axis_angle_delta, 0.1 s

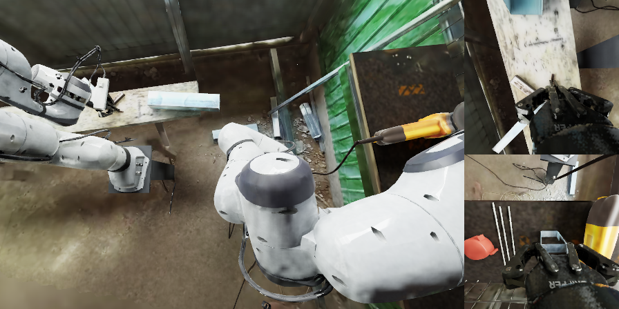R -83 -757 418, 0 1 -100, 99 14 0, 51. L 260 377 17, -2 -22 -97, -100 4 1, 6. Camera -90 -208 936, 13 -1 -99, -1 -100 1

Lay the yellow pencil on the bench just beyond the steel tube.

right position: -0.1 0.0 -0.2; rotation: -0.98 0.21 -0.05 0.3; gripper: 1.1
left position: 0.0 0.0 0.0; gripper: 0.0
